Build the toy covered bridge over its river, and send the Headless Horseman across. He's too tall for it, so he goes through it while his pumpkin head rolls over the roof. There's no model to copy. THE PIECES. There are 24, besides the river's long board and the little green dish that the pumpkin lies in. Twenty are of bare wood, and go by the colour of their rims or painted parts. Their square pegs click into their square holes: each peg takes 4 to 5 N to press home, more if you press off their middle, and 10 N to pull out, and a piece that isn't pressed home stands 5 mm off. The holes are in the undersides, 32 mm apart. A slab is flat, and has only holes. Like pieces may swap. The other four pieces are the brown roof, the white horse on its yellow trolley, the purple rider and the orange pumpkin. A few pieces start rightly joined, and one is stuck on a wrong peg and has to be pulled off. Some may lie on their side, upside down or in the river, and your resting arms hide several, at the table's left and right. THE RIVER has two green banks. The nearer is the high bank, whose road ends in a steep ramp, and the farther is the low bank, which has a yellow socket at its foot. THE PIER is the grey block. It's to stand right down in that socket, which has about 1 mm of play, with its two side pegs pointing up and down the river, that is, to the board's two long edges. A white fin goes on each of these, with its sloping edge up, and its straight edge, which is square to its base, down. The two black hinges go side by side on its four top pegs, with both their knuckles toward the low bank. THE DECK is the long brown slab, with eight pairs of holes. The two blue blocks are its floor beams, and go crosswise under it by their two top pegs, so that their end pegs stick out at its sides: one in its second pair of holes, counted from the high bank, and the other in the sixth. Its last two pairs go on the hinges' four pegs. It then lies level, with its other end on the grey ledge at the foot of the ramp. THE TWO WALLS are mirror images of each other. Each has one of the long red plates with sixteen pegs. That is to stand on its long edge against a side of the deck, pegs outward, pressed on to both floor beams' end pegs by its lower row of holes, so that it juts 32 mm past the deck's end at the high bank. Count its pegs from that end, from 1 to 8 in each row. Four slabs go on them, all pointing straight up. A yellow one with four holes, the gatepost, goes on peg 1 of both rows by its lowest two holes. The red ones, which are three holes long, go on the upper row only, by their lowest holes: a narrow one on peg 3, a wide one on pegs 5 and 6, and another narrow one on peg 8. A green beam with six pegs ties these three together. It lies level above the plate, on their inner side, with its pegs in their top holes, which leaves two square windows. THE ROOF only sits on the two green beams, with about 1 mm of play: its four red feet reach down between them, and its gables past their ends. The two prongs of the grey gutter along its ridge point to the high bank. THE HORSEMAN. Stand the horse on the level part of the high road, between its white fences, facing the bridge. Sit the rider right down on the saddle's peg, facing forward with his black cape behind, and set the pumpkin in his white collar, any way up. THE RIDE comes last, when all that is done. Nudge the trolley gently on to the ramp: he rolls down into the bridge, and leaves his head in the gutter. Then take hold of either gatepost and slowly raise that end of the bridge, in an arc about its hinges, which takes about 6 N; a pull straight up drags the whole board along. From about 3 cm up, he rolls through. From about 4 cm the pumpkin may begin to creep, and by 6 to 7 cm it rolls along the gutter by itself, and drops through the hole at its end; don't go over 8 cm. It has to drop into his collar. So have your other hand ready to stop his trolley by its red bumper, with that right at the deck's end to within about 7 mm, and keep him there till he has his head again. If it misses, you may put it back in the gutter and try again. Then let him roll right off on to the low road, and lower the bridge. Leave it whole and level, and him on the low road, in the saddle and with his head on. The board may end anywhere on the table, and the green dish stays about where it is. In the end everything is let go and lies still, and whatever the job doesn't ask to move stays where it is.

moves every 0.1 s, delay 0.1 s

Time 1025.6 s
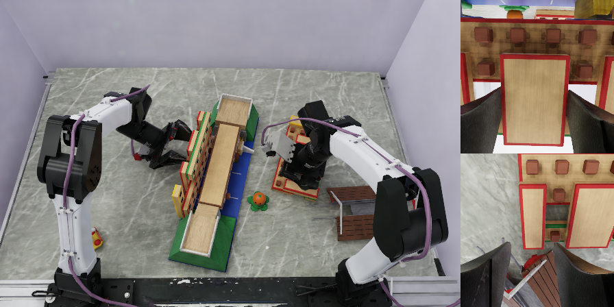C559 R557729362476597510529497596046 L487720375581556484520498598064

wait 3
L500502500
L500502500
L501503500
L501503500
L501503500
L502503500
L502503500
L502504500
